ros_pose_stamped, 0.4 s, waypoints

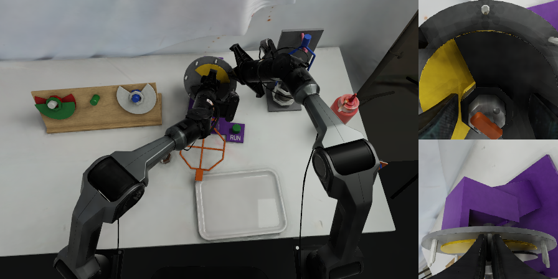R 525 -85 184, 49 51 -70, -49 -50 -71, 5. L 503 -14 142, 84 -12 -53, -49 25 -83, 59. Camera -5 -8 871, 42 0 -91, -2 -100 -1
right_pose: {position: {x: 0.5255, y: -0.0852, z: 0.1842}, orientation: {x: -0.855, y: 0.346, z: -0.143, w: 0.359}}
right_gripper: {position: 0.0050}
left_pose: {position: {x: 0.5025, y: -0.0137, z: 0.1422}, orientation: {x: -0.510, y: 0.712, z: -0.335, w: 0.347}}
left_gripper: {position: 0.0593}

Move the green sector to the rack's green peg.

right_pose: {position: {x: 0.5242, y: -0.0829, z: 0.1852}, orientation: {x: -0.856, y: 0.345, z: -0.138, w: 0.360}}
right_gripper: {position: 0.0000}
left_pose: {position: {x: 0.4854, y: -0.0089, z: 0.1555}, orientation: {x: -0.510, y: 0.711, z: -0.335, w: 0.349}}
left_gripper: {position: 0.0598}
